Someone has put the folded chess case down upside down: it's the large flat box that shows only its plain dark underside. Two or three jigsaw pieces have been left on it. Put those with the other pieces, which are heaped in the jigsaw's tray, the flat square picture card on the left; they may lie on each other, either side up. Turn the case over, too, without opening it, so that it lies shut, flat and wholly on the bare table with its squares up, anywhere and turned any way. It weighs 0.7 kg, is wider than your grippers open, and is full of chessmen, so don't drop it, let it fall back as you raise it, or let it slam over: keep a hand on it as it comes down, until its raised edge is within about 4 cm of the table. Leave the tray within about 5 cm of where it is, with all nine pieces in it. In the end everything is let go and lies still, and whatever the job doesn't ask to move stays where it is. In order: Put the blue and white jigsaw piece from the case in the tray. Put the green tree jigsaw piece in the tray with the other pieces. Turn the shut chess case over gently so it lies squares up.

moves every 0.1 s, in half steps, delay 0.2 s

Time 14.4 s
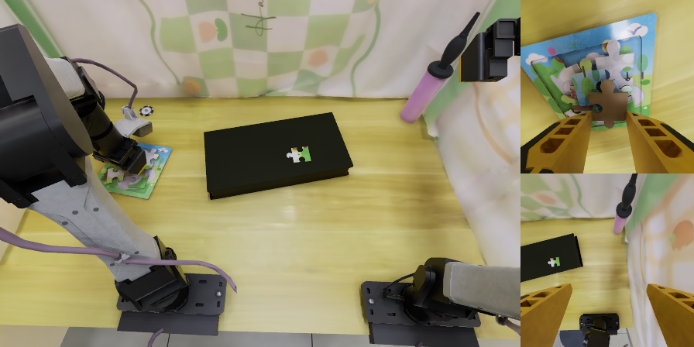C559 R585564332502590544600500494094 L417634337505600496592494461040

L481492501
L484492503
L489492505
L494492507
L495492509
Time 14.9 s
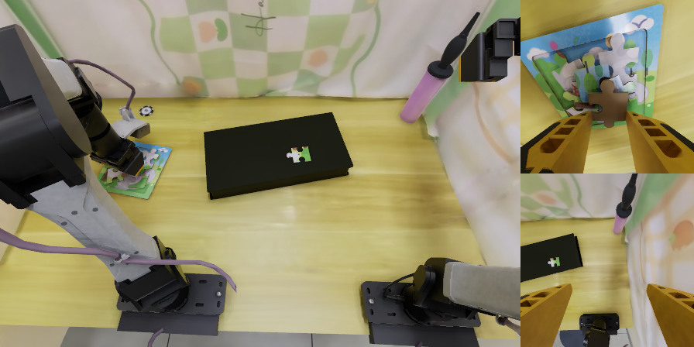C559 R585564332502590544600500494094 L415634336504600496592495461040

L497494508
L497494508
L498494505
L498494505
L498494505
L498494505
L498494505
L498494505
L498496505
L499496503
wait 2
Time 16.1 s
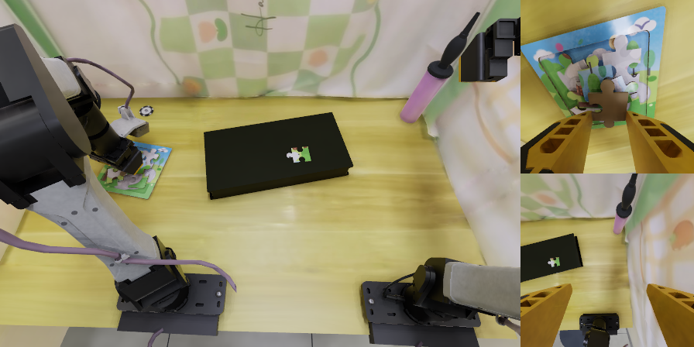C559 R585564332502590544600500494094 L415633337503600497592496460040

hold
L501494502502500499522
L501492502502500499522
L505466502502508499512
L512440502502514499500
L536434504504522500500
L560436509509526501500
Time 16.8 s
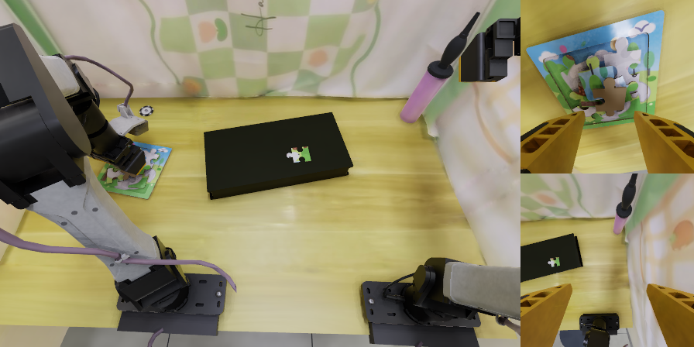C559 R585564332502590544600500494094 L415631337504600495591495459061

L580444510507530501500
L566462507504522498500
L569474504504520498500
L578478500503522497500
L597476498503526497500
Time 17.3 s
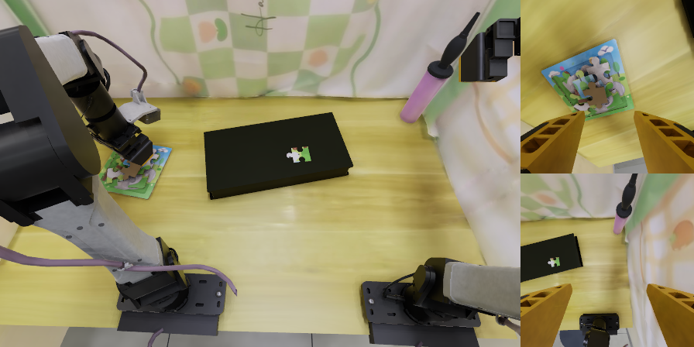C559 R585564332502590544600500494094 L424622339502600498584498446061

L579484491500518496500
L579494486498516494500
L586500483496516495500
L603500482496520495500
L578498480496514495500
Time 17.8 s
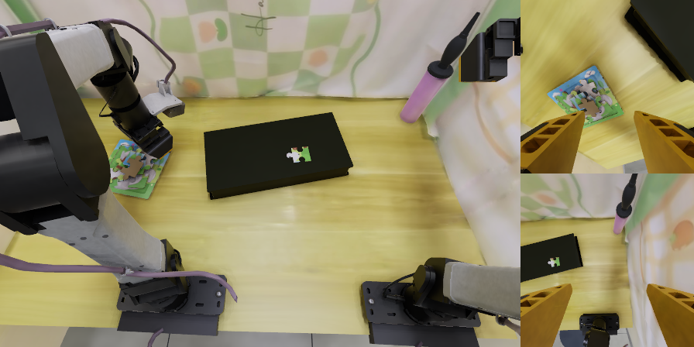C559 R585564332502590544600500494094 L439618342501600501574500432061

L574502480496512495500
L580506479496514495500
L597506478496520495500
L575506477496514495500
L571506479497512497500
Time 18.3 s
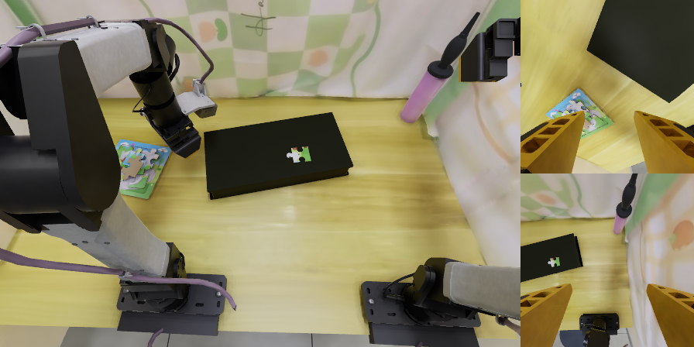C559 R585564332502590544600500494094 L455617343501600501563500422061

L578508480497514497500
L594510482498520496500
L570510486498514496500
L567512489497514497500
L576512490495516498500
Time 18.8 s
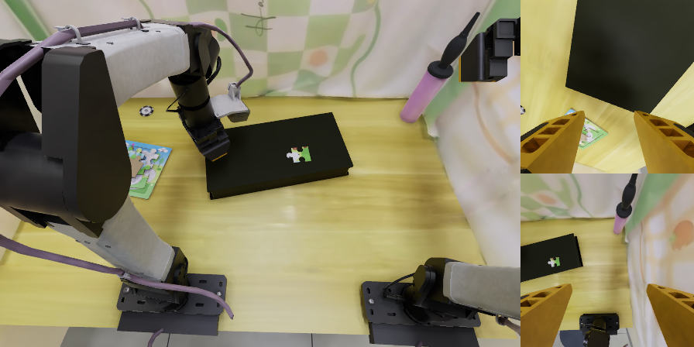C559 R585564332502590544600500494094 L470617342502600503552501414061

L593514493495520498500
L573510498497514497500
L571510498499514498500
L578510500499516498500
L595512499499520498500
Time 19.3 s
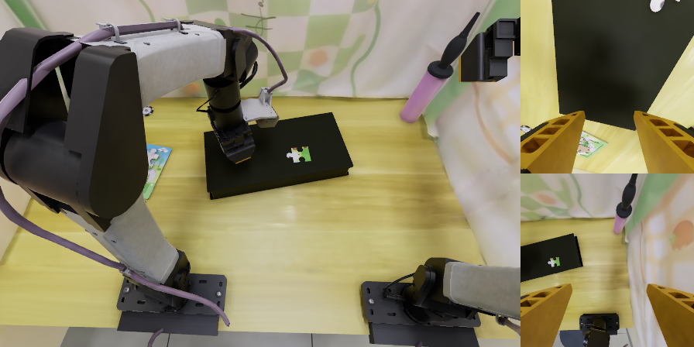C559 R585564332502590544600500494094 L483618342502600502541501409061

L570512496497514499500
L568510497497514499500
L575510499497516499500
L587512496497520499500
L568514491496516502500
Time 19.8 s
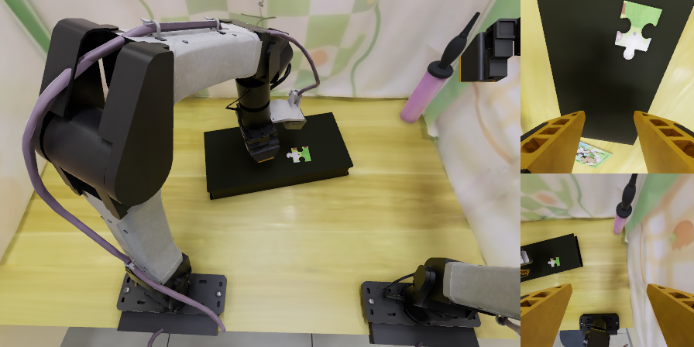C559 R585564332502590544600500494094 L498619344504600504528503404061

L556512489496514502500
L551510492496512502500
L548512491494512502500
L542514487494510502500
L533514486494508502500
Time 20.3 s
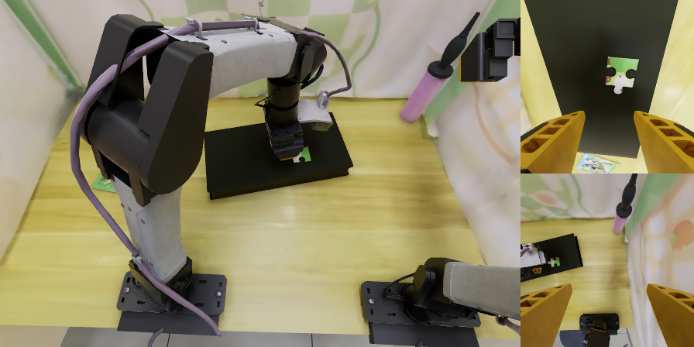C559 R585564332502590544600500494094 L511619345505600505518504402061

L529512486494508502500
L527510486494508502500
L525512487495508504500
L524512485495508504500
L524514485495508504500
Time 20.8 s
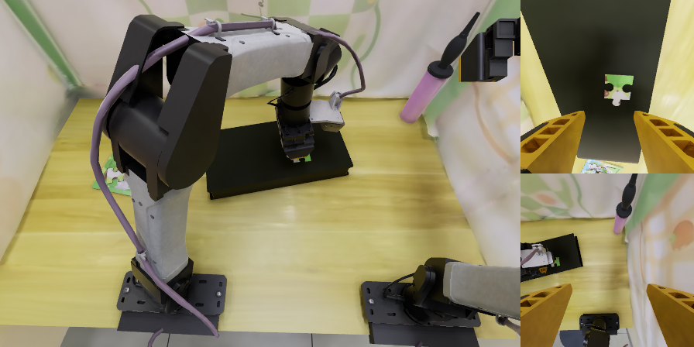C559 R585564332502590544600500494094 L516619346505600505515504401061

L518514486495506504500
L512512486495504504500
L507512486495504504500
L507512486495504504500
L506512484495504504500
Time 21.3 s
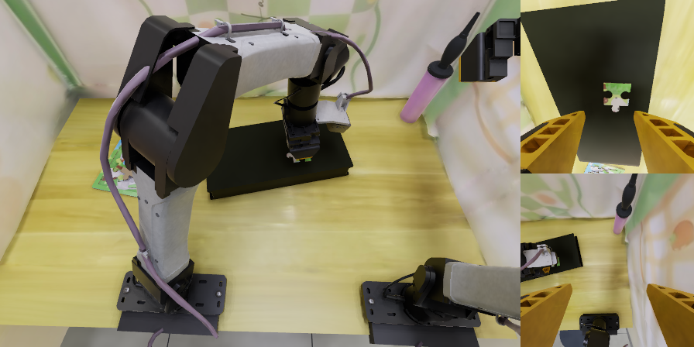C559 R585564332502590544600500494094 L518619346505600505513504401061

L506512484495504504500
L506512484495504504500
L505512485495504504500
L505512487495504504500
L503512488495502504500
L502510490
L503508492
L505508491
L505508491
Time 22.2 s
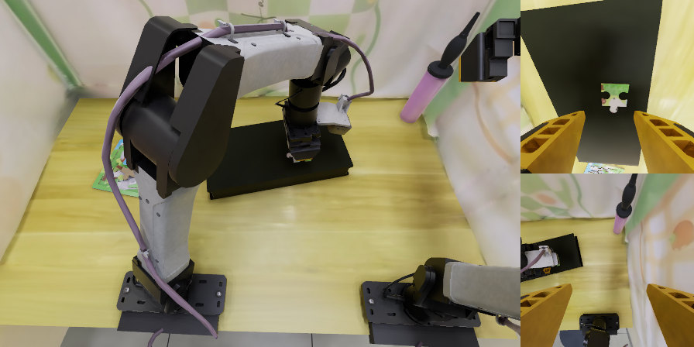C559 R585564332502590544600500494094 L518620345505600504512503401061

L503508492
L503508492
L503508492
L503508492
L503508492
L503508492
L502504495
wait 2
